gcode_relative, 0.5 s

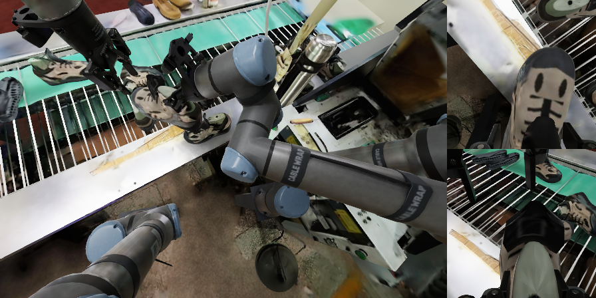R 388 61 366, 38 62 -69, 85 -53 -1, 46. L 411 158 409, -5 -19 -98, 96 -28 0, 66. Camera 65 -7 757, 30 -16 -94, -19 -98 10

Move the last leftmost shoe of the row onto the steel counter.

T1 G91 G1 X-7.9 Y-96.4 Z14.2 A-1.2 B1.6 C-35.8 S6.0
T2 G91 G1 X30.8 Y45.7 Z-24.3 A4.6 B-3.4 C-20.6 S65.7
